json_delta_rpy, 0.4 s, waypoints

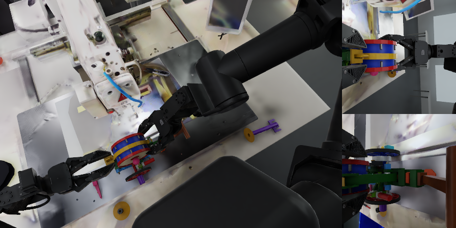R 311 16 141, 3 64 -77, -100 1 -3, 62. L 311 135 174, -3 -97 -23, -100 4 -2, 32. Camera 137 14 757, 35 -19 -92, -47 -88 0

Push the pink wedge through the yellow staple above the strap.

{"right": {"position": {"x": 0.2, "y": -0.3, "z": -0.2}, "grip": 0.19}, "left": {"position": {"x": 1.3, "y": 42.7, "z": 4.0}, "rotation": {"roll": 3.3, "pitch": -3.3, "yaw": -4.4}, "grip": 0.30}}
